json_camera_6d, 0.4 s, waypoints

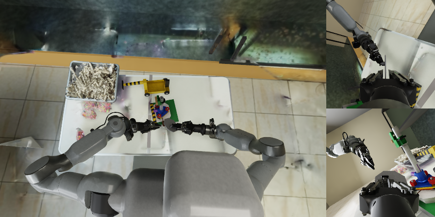R 62 109 1234, -100 -9 3, 8 -66 75, 18. L -23 107 1182, 76 6 65, -54 61 58, 19. Camera 1388, 1 -31 -95
{"right": {"position": [0.062, 0.109, 1.234], "rotation": [0.044, -0.748, -0.662, 0.082, -0.658, 0.749], "gripper": 0.018}, "left": {"position": [-0.023, 0.107, 1.182], "rotation": [0.360, 0.794, -0.490, -0.544, 0.606, 0.581], "gripper": 0.019}}

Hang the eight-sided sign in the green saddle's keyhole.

{"right": {"position": [0.062, 0.109, 1.234], "rotation": [0.043, -0.747, -0.663, 0.083, -0.659, 0.748], "gripper": 0.000}, "left": {"position": [0.022, 0.110, 1.222], "rotation": [0.359, 0.794, -0.490, -0.544, 0.605, 0.582], "gripper": 0.018}}
